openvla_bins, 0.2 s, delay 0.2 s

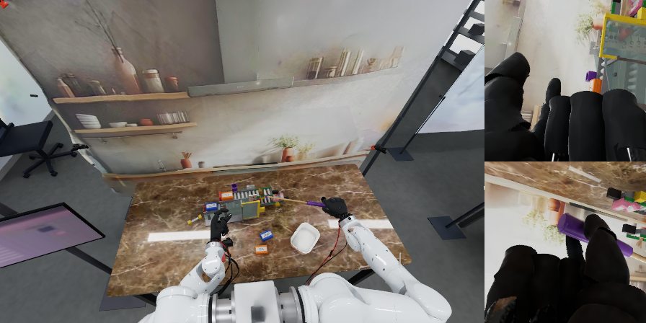R 425 228 1132, -59 15 79, -12 95 -27, 18, tips 12 -129 205, 18 -157 188, -24 -127 100, -12 -129 91, 9 -120 82. L -64 246 1017, 60 -80 6, -32 -17 93, 37, tips -30 120 205, -17 161 197, -28 125 101, -16 122 93, 2 118 86. Camera 1237, -2 -66 -75

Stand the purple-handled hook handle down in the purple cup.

95 130 103 139 121 131 0 128 128 128 128 128 128 128 128 128 128 128 128 128 128 128 127 128 128 128 129 128 102 128 128 128 128 128 128 128 128 128 128 128 128 128 128 128
